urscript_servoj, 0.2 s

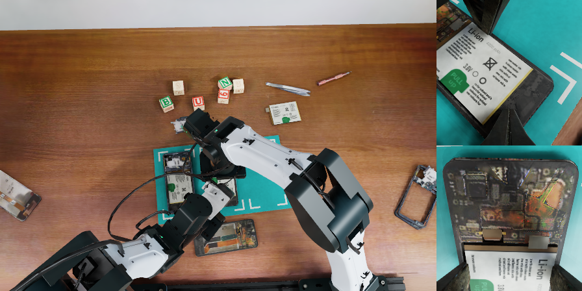R joints 42 122 85 -52 1 39, 293 15 23, 1 0 -100, 5 -100 0, 60. L joints -47 87 13 30 -3 -1, 216 30 24, 52 -50 -69, -70 -72 0, 0. Camera 37 46 907, 35 -3 -94, -3 -100 1
servoj([0.7259, 2.1272, 1.4763, -0.9025, 0.0124, 0.6809]) # right
rq_move(90) # right
servoj([-0.8199, 1.5104, 0.2296, 0.5258, -0.0446, -0.0153]) # left
rq_move(255) # left

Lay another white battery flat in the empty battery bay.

servoj([0.7260, 2.1238, 1.4730, -0.8972, 0.0123, 0.6736]) # right
rq_move(100) # right
servoj([-0.8133, 1.5161, 0.2311, 0.5107, -0.0334, -0.0154]) # left
